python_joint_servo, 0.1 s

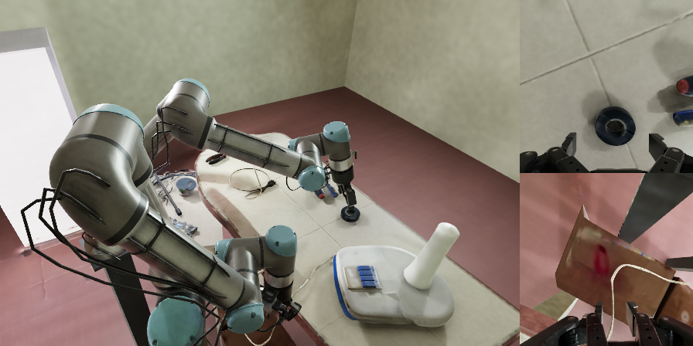R joints 58 -101 156 -143 -92 -52, 267 -292 1, -4 -2 -100, -35 94 0, 32. L joints 50 -45 67 -128 -88 -10, 729 -150 86, 23 -13 -97, 49 87 0, 87. Camera -110 -687 914, 51 62 -60, 78 -63 0
right.servo_j([1.011, -1.758, 2.715, -2.499, -1.608, -0.914])
right.gripper.move(0.032)
left.servo_j([0.871, -0.777, 1.176, -2.232, -1.528, -0.171])
left.gripper.move(0.087)

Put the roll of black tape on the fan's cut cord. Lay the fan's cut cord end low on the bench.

left.servo_j([0.871, -0.771, 1.171, -2.232, -1.528, -0.169])
